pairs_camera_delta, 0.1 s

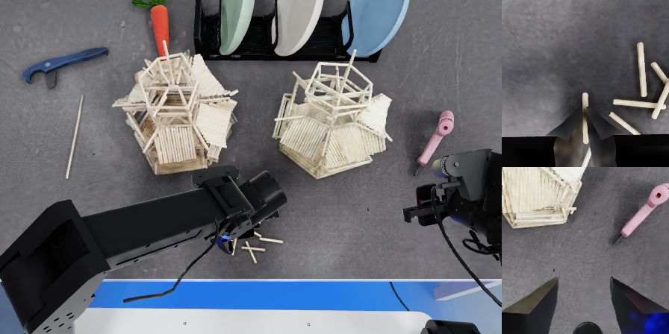R 294 38 727, -13 -19 97, 98 -18 10, 43. L -40 114 859, -5 20 98, 98 -16 8, 3. Camera 848, 2 -39 -92

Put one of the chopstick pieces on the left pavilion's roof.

R: position x=+0 y=+0 z=+0 rotation rx=+0.1 ry=+0.0 rz=+0.0 grip=+1 | L: position x=-4 y=-2 z=-7 rotation rx=-0.4 ry=-0.6 rz=+0.4 grip=-3
